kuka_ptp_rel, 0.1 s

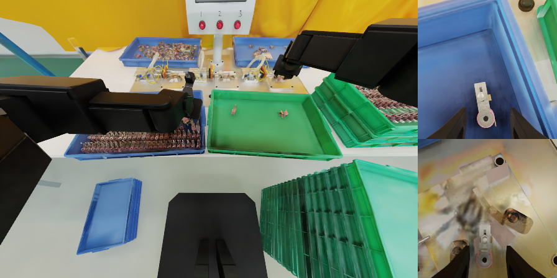R joints -82 30 97 -59 -108 -55 36, 770 -326 37, 46 -25 -85, -47 -88 0, 31. L joints 68 -31 -93 120 78 77 -41, 556 91 28, 60 -14 -79, -23 -97 0, 37. Torso joints 120. Base. Camera 219 26 379, 50 0 -87, 0 -100 0

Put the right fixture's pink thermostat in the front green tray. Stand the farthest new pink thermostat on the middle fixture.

R: GRIP(28.7)
L: GRIP(33.6)
